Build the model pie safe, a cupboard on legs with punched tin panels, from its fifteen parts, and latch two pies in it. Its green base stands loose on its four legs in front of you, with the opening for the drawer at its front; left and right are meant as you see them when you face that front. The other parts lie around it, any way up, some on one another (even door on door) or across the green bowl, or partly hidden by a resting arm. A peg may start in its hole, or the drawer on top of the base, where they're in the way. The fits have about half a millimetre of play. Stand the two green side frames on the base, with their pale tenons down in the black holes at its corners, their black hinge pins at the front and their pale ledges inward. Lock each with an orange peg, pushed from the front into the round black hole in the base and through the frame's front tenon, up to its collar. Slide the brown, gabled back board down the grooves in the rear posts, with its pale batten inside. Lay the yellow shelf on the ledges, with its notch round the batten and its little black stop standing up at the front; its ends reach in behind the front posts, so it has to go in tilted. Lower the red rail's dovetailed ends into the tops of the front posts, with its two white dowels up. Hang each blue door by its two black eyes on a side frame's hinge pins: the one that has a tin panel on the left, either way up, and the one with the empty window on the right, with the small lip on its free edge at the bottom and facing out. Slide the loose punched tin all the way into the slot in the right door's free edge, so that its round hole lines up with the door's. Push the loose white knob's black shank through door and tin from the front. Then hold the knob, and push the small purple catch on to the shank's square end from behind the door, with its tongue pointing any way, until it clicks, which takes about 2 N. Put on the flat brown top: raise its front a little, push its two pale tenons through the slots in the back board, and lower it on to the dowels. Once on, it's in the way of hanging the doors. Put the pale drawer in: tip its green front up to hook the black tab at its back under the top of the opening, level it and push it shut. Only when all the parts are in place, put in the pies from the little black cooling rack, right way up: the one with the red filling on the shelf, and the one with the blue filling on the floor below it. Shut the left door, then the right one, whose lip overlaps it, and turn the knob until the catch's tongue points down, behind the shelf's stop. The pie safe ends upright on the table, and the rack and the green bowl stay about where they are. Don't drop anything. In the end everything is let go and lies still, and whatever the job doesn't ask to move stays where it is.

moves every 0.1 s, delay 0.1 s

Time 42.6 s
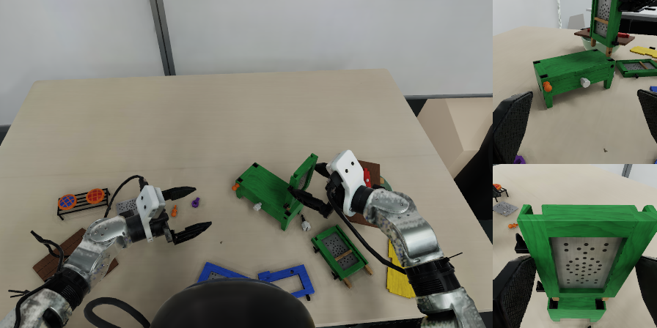C551 R529625345427532560563498578072e572614274 L482634335589507545545500411081e431618271

R500504498497501500490
R500505499
R500504500
R500504500
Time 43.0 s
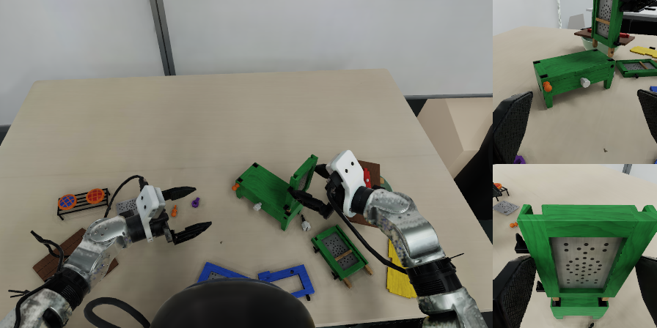C551 R529625345427533560563500578072e572614273 L482634335589507545545500411081e431618271

R500504500
R501504500
R501504500
R501503500
R500503500
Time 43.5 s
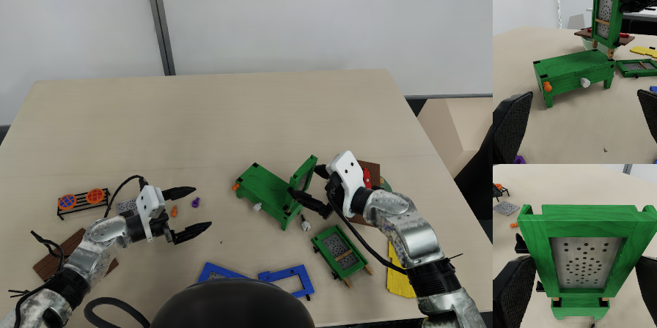C551 R528625345427533560563500578072e572614273 L482634335589507545545500411081e431618271

R500502500
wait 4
R501501500499500499490
R502502500
hold
hold
R500498500
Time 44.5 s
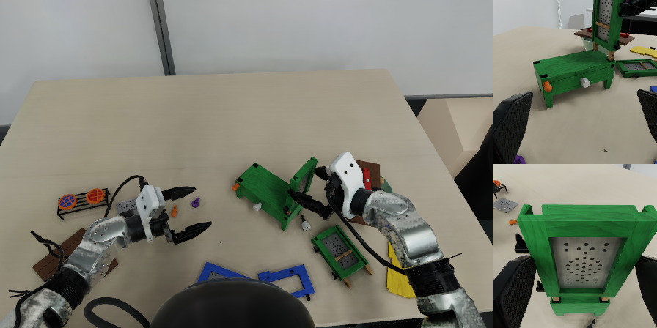C551 R529627345428535559564501577072e572614273 L482634335589507545545500411081e431618271

R500498500
R500498500
R500498500
R499498500
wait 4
R500501500
R500503500
R500504500
R500506500
